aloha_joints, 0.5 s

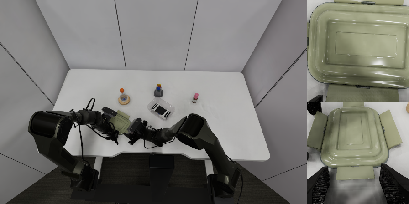R joints 61 129 -57 -2 -35 0, 252 136 13, 40 74 -54, 88 -48 0, 59. L joints -9 92 -29 -8 21 25, 233 244 15, 14 -9 -99, -48 -88 1, 96. Camera -162 -14 910, 56 3 -83, 5 -100 0
[-0.153, 1.605, -0.512, -0.136, 0.362, 0.437, 0.96, 1.057, 2.252, -0.986, -0.038, -0.613, 0.002, 0.59]

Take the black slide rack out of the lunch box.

[-0.146, 1.471, -0.550, -0.094, 0.534, 0.397, 0.96, 1.029, 2.043, -0.804, -0.028, -0.563, -0.022, 0.60]
